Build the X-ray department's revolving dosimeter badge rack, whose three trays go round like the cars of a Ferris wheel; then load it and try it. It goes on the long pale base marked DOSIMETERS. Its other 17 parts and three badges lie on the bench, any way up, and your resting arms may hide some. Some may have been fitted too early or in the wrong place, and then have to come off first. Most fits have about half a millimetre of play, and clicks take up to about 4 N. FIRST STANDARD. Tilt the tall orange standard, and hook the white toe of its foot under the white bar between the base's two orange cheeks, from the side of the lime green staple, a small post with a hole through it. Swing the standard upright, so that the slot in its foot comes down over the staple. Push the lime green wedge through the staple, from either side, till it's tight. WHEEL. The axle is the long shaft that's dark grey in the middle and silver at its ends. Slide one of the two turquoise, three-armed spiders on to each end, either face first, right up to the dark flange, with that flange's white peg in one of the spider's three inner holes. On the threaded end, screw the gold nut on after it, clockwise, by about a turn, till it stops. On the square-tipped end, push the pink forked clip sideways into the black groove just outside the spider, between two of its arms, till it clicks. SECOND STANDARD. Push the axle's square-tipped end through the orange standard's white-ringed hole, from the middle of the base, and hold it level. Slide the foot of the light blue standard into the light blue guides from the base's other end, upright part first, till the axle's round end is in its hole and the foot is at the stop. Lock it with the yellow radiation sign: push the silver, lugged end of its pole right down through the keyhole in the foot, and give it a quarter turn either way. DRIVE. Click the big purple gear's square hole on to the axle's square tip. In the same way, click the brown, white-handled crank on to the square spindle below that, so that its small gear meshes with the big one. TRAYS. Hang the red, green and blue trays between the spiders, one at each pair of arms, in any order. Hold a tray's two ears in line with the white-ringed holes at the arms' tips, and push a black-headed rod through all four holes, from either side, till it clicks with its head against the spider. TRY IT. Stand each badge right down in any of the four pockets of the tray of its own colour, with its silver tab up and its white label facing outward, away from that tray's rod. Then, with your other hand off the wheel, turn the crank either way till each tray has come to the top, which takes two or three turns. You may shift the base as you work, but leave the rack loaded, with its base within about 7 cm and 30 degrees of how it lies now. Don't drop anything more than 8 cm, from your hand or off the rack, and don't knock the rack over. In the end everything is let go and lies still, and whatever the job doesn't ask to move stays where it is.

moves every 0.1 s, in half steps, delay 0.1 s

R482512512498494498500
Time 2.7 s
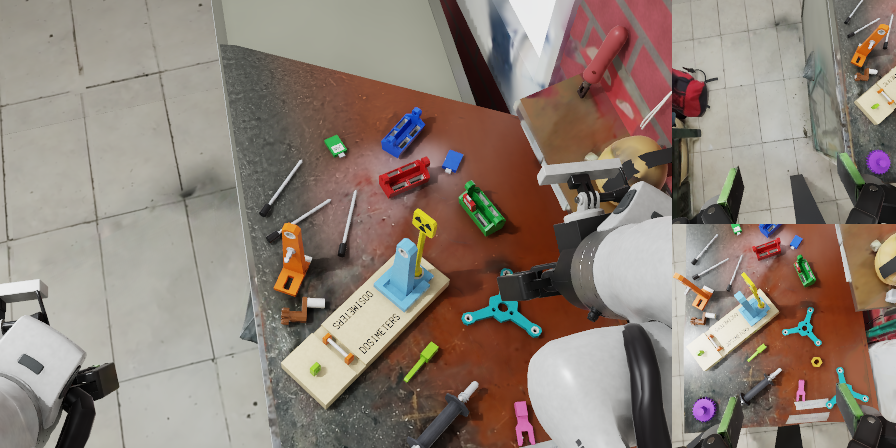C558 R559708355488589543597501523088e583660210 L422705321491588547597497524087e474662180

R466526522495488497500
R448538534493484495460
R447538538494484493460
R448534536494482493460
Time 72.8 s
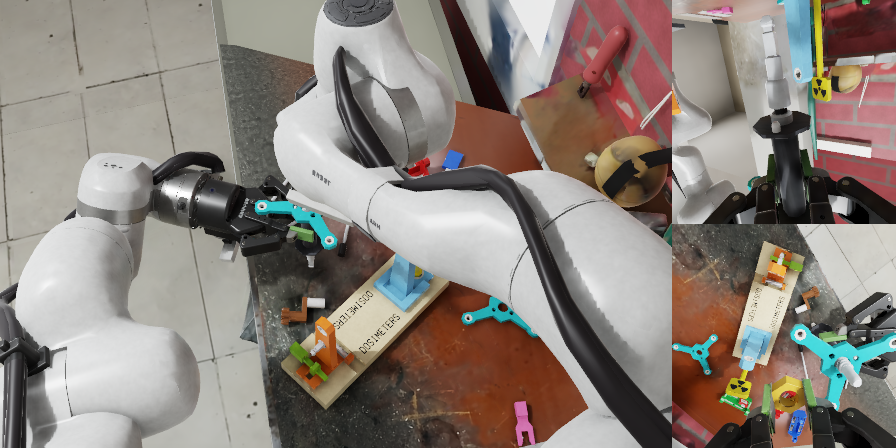C558 R501722392501600499403501525030e557638287 L490748395596500473527501596023e436689312

R445468520498462500490
R445468520498462502490
R454484516498470502490
R466498512498478500490
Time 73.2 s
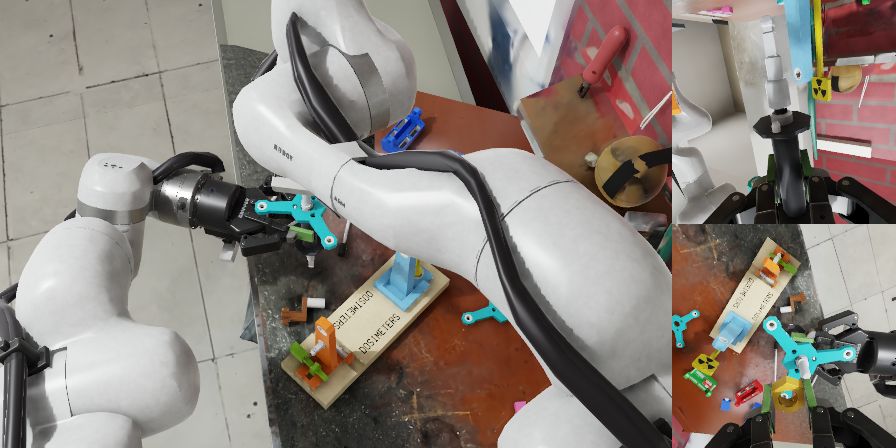C558 R491716396500600499400500499030e552641292 L490748395596500473527501596023e436689312

R473508508498484500490
R483510506500492500490
R495512503
R498516500
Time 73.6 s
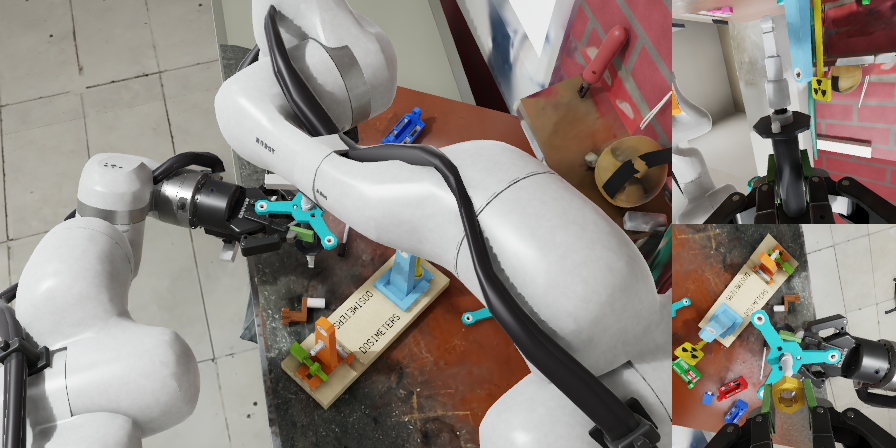C558 R488718396501600499400501492030e550642295 L490748395596500473527501596023e436689312

R498518500
R498516500
R498516500
R496510501
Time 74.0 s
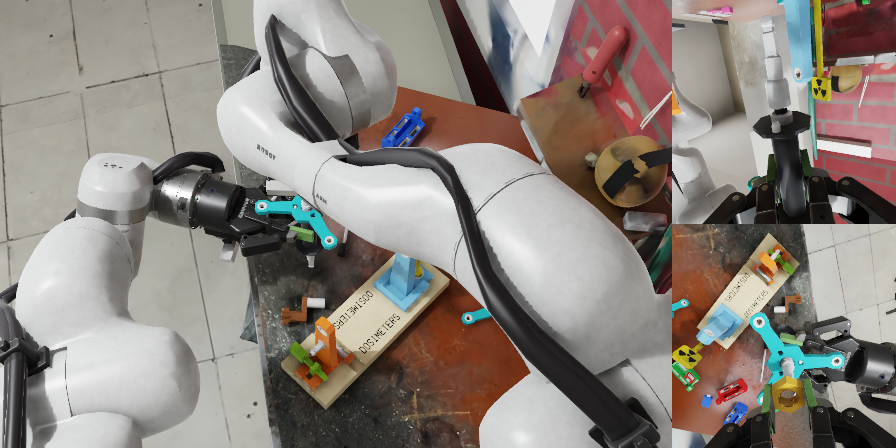C558 R488721396501600499400501492030e550642295 L490748395596500473527501596023e436689312

R497504503
hold
hold
hold
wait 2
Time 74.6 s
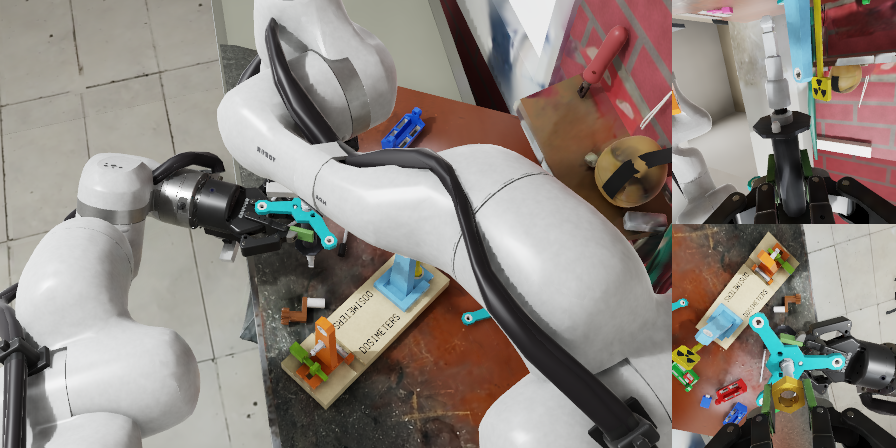C558 R488721397501600499400501492030e550642295 L490748395596500473527501596023e436689312

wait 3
R500506498
R498510498
R497514497
R498514498
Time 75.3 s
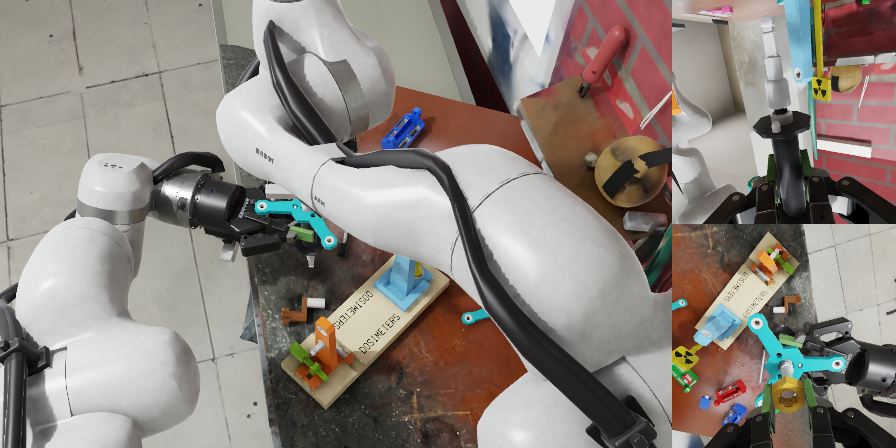C558 R487723396501600499400501492030e549642295 L490748395596500473527501596023e436689312

R500512498
R500512500
R500512500
R500514500
